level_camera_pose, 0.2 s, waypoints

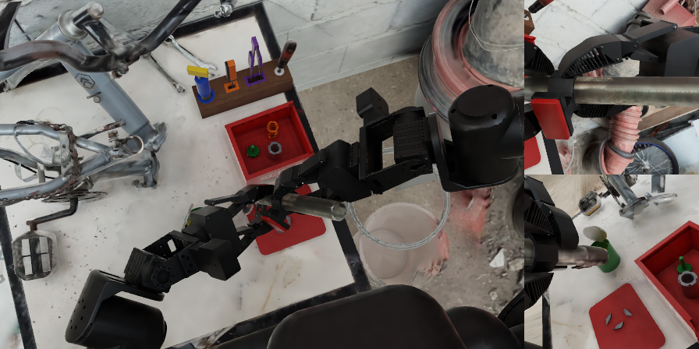R 43 835 162, -69 69 -20, 71 60 -37, 40. L 20 862 165, 78 36 51, 33 47 -82, 28. Camera 1041, 0 97 23, 100 0 0
R511709290431569480571560463040 L505716291578536551533547418028

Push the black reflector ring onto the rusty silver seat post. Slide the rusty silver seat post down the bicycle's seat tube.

R511709291431569480571560463062 L505716291578536551533547418010
